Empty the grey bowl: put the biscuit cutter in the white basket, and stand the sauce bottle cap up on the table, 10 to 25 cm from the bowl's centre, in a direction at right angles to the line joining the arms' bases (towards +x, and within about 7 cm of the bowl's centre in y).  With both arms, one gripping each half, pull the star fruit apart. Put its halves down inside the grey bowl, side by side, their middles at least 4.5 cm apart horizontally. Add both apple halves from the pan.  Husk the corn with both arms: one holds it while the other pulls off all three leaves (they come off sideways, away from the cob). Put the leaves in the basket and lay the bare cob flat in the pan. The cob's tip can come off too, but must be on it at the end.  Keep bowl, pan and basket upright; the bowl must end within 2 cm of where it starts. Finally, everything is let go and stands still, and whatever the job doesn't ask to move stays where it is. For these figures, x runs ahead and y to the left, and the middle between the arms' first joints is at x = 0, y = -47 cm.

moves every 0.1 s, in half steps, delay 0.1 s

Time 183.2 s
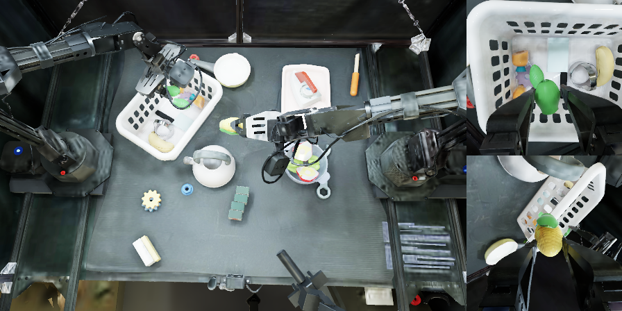C571 R502687335434568531425441470030 L455704366522597488452500412030

L487548510505504511490
L497552502
L496558498
L491548494
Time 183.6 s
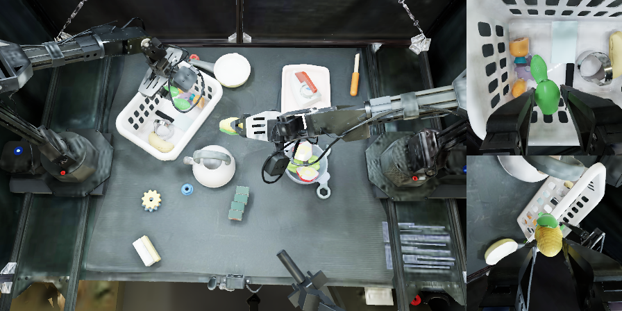C571 R502687335434568531425441470030 L453711369516598491451500413030

L493542493
L493538493
L493536493
L493532493
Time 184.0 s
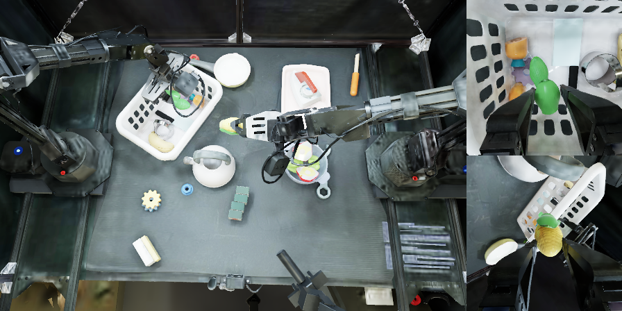C571 R502687335434568531425441470030 L453717369516598491451500413030

L494530494
L493530493
L492530491
L490524492
